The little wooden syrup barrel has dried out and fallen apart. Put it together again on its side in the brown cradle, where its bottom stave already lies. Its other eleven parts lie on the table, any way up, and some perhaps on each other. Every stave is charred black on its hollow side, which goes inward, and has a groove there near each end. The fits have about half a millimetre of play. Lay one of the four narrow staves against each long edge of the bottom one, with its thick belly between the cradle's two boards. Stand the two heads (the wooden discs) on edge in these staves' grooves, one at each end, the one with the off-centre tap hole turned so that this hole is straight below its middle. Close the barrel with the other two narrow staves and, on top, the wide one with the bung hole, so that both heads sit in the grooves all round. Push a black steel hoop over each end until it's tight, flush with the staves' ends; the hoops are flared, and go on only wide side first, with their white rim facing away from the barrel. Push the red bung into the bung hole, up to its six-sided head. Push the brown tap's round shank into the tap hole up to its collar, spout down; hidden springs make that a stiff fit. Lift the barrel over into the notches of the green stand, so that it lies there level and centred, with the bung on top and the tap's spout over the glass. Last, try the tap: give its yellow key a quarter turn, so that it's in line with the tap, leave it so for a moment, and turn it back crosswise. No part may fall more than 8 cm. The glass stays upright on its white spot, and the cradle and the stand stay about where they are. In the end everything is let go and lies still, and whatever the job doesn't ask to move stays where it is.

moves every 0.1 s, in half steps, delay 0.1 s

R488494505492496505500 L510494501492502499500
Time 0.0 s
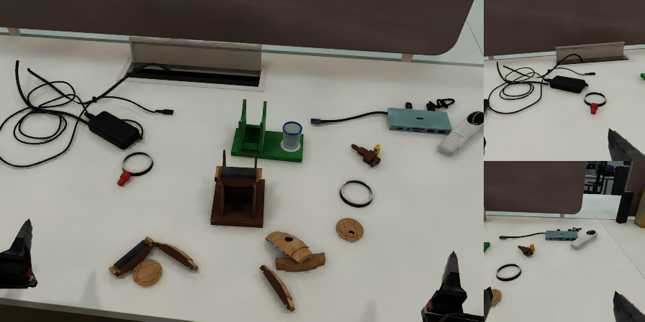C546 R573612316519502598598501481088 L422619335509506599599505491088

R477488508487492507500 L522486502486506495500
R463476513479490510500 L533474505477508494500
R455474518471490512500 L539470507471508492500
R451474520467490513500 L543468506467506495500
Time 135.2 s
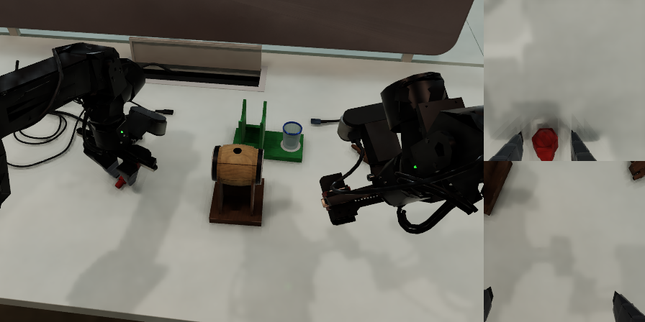C546 R542617341489587547597499523087 L446655376498600499587501450034

L502498504
L502498504
L502498504
L502498504
L502498504502502500474
L502498504502500500474
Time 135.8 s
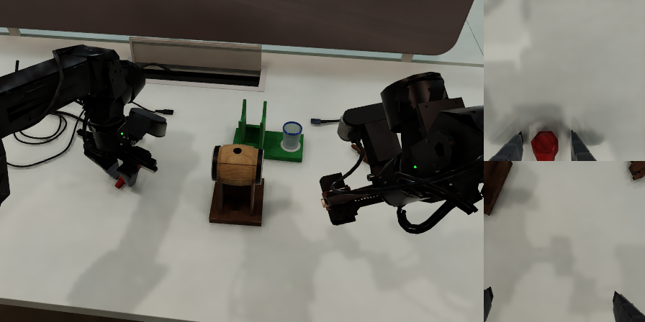C546 R542617341489587547597499523087 L446655376498600500587502450028

L500498502502500500486
L500498500500500500491
L500498500500500500491
L500498500500500500491
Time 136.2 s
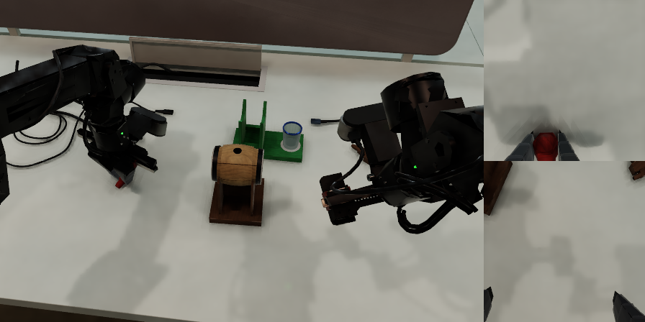C546 R542617341489587547597499523087 L446655376498600500586502450017

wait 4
R504502506498508504466 L500488500
R507506511497516508466 L500476500
R510512519493526515479 L504460498502502496490
R508514523493532517500 L507450493501502492490
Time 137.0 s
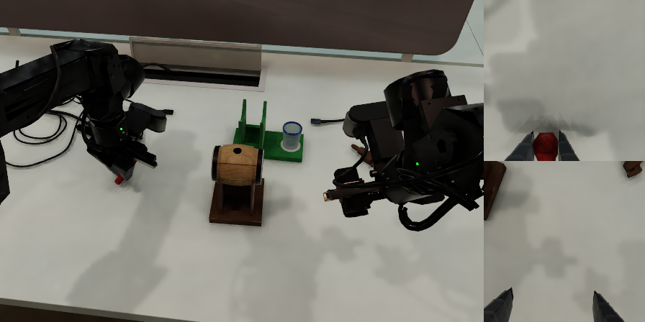C546 R543617343490588547599502516056 L446652376498600501586502450017

R508514527494534519500 L517450493504506480490
R506512530494536521500 L525458490506510471490
R508514529494538521500 L533466491509514465490
R508514529494538521500 L538472495513516463490
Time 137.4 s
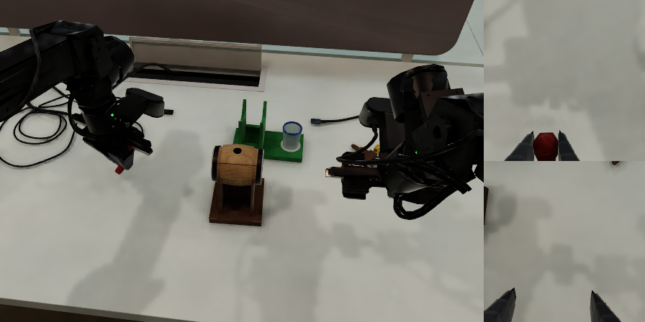C546 R545620348491589545599513494054 L449643375511599504584493446017

R508514529494538521500 L540472497515518461490
R508514529496538520500 L540470497517520460490
R508514529496538520500 L540470495517520460490
R509514531494538521500 L540468497517520460490
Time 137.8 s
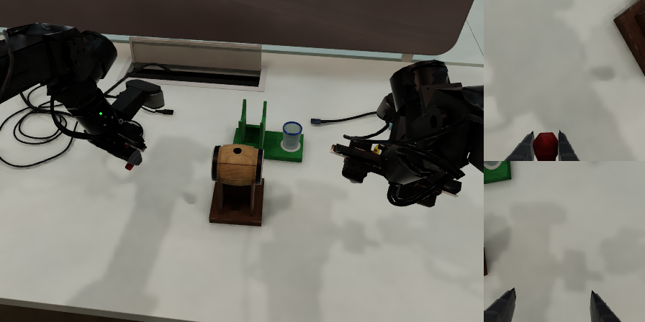C546 R547622353492589544593522472054 L455639373532595508576480438017

R511514531494538521500 L540468497519522462490
R510514527494538521500 L540468495519522462490
R510514527494538521500 L540466495521522462490
R508514529494538521500 L540466495521524462490
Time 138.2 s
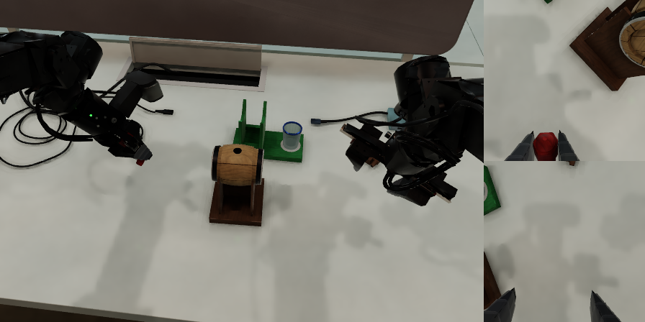C546 R550624360491590543579532447054 L463633372556582513560471426017

R508514529494538519500 L540466495523524464490
R508514527494538519500 L540464493523524464490
R510516527494538519500 L538464493523524464490
R510516527494540519500 L538464493523524464490
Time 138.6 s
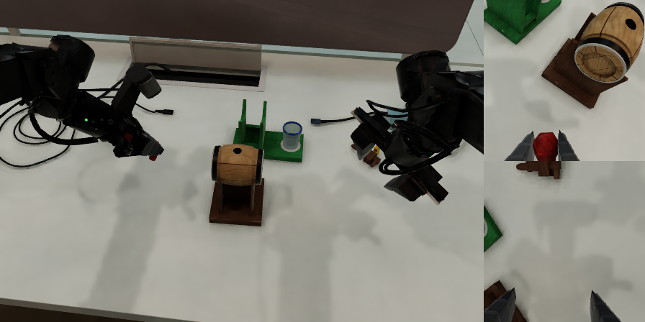C546 R553626366492591541559538429054 L469628371573567513543470415017

R510516527494540519500 L537464491525524464490
R510516525494538519500 L537462491525526466490
R512516525492538519500 L535460491527526466490
R510516525492538519500 L535462489525526466490
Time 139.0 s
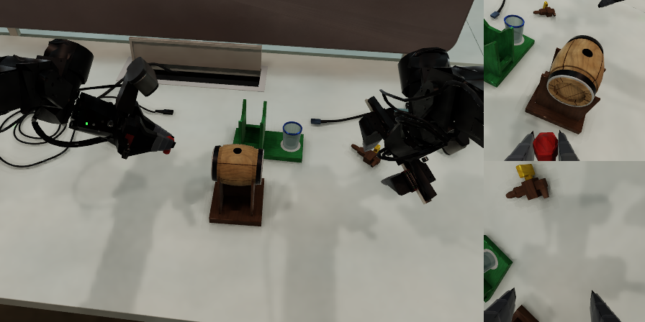C546 R556628372492591540535540416054 L476623370586549511525476406017

R510516523492538519500 L535466487525526466490
R510518523492538519500 L535464487527526466490
R510518523492540519500 L533470487526526470490
R510518523492540519500 L533472487524526472490
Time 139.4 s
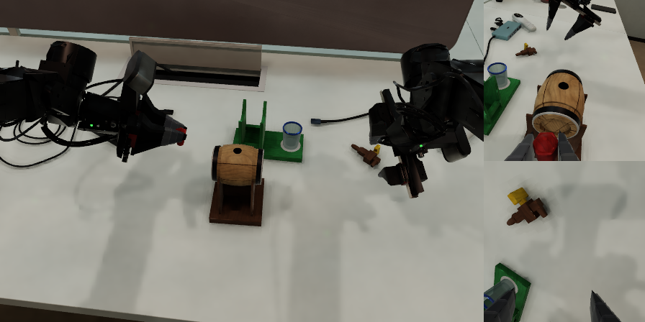C546 R558630378491592539509539409054 L482617369595531504508488401017

R510518523492540519500 L531482487518520476490
R512518523492538519500 L529486490514516481490
R512518523492538519500 L523494492507510489490
R510518523492540519500 L518500495501506494490
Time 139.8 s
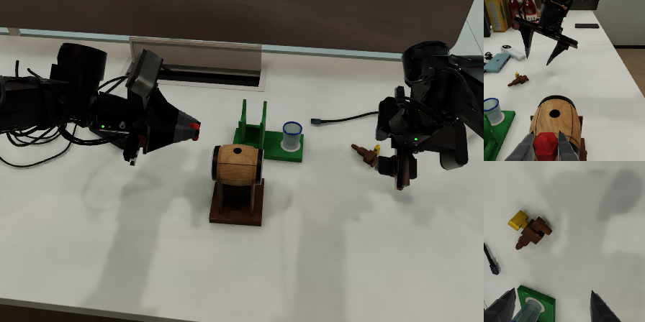C546 R561632382491592538485536408054 L487614368598520497498499400017

R510518521492540519500 L510502495498504496490
R510518521492540519500 L504504498
R512518521491540517500 L502504498
R510516519491536517500 L502504498
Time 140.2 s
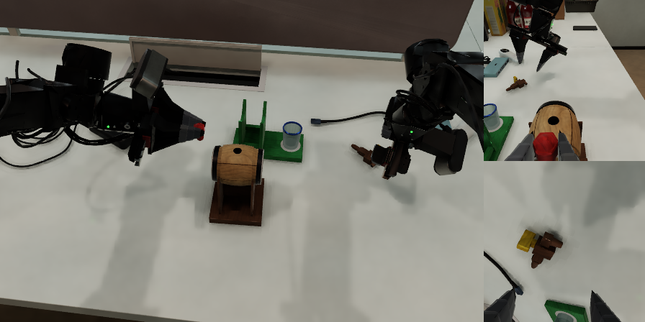C546 R564635388490593537456529415054 L489613367598519496496500400017

R505514512493524513500 L502502498
R505512510495520510500 L502502496
R505512510495520508500
R505512510495520508500
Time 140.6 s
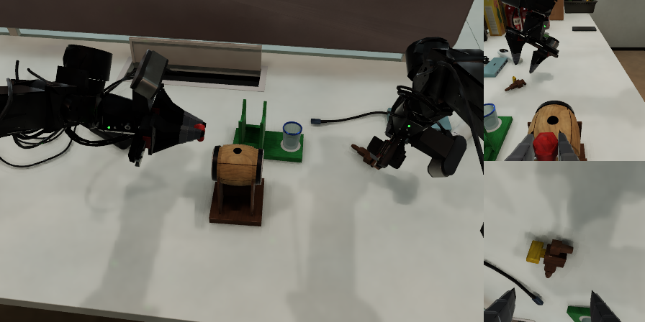C546 R566637392489593536440523423054 L490613367598518495495499400017

R504512506495518508500
R504512506495518508500
R505512508495518508500
R502512506495512506500
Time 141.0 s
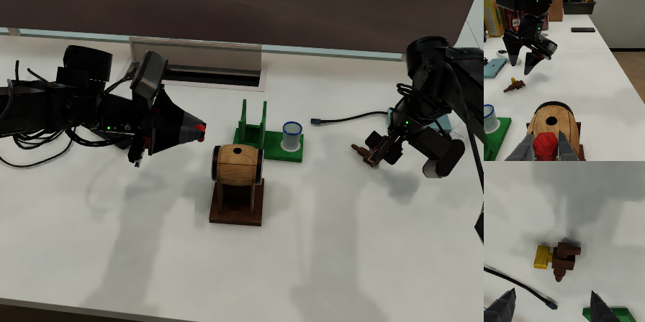C546 R568638394489593536431519430054 L490613367598517495495499400017

R502510500494506504500
R500508496
R500506494
R498506496
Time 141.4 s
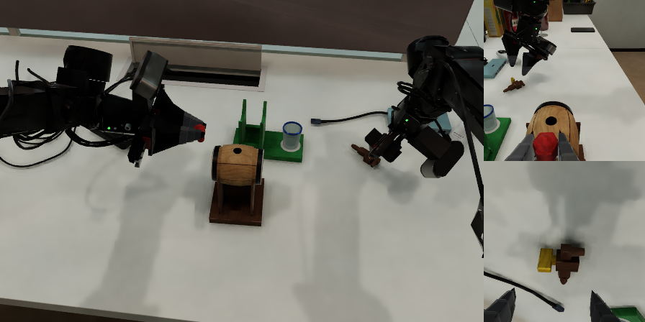C546 R568638395489593535428517433054 L490613367598517495495499400017

R498506496
R500506496
hold
hold
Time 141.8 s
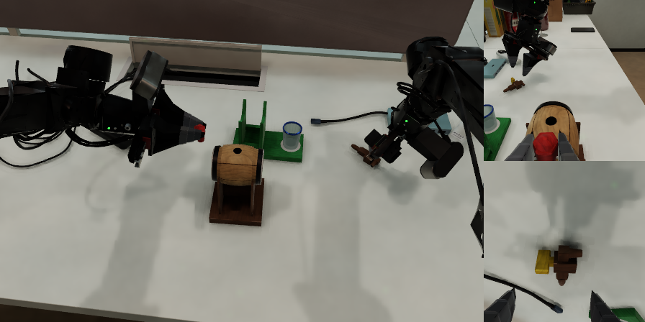C546 R568639394489593534428516433054 L490614367598517495495499400017

hold
L510502501
L518504500
L534506499502500500490
L542508501504498500490
L546510502504498500490
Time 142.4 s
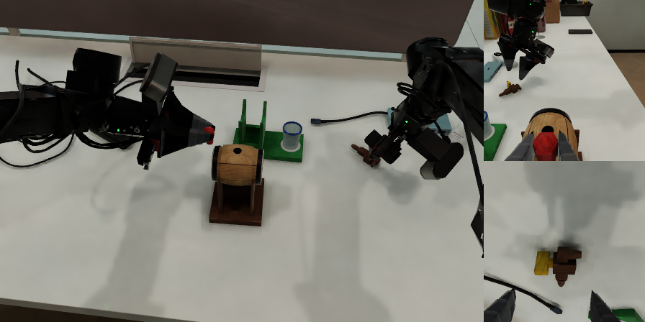C546 R568639394489593534428516433054 L494614366598516493493499400017

L545508504
L527504508
L519502508504496500490
L519502508504496498490
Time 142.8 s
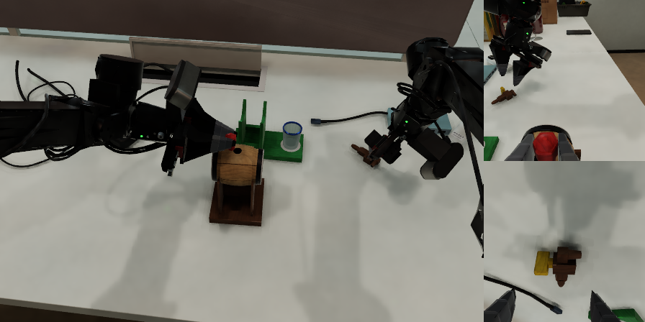C546 R568639394489593534428516433054 L501616365598516492492500400017

L515502509
L507500507
L499502510
L499506510
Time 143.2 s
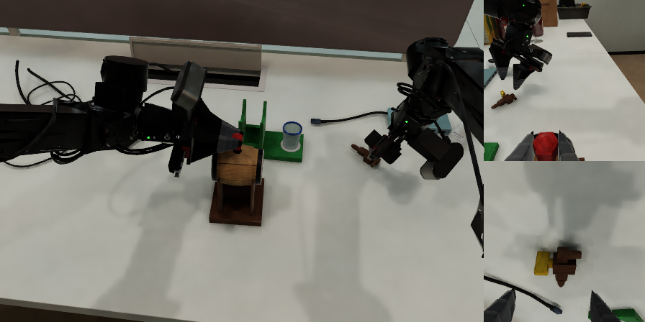C546 R568639394489593534428516433054 L504616365599514492492501400017

L499510510498494502490
L499514510498494504490
L499516510498496504490
L499518510
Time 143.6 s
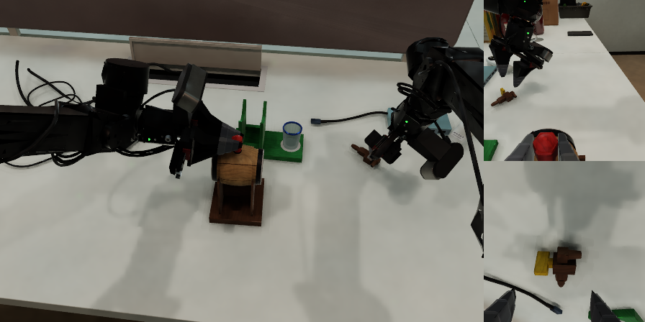C546 R568639394489593534428516433054 L504618365599515492492499400017

L499516508
L499518508
L499520510500494502490
L499524510500494504490
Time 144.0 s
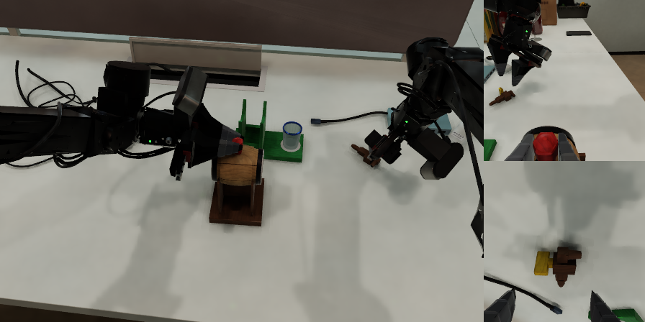C546 R568639394489593534428516433054 L504619365599514491491500400017

L499526510498492504490
L497526510497492506490
L497526510495492506490
L499526510493492507490
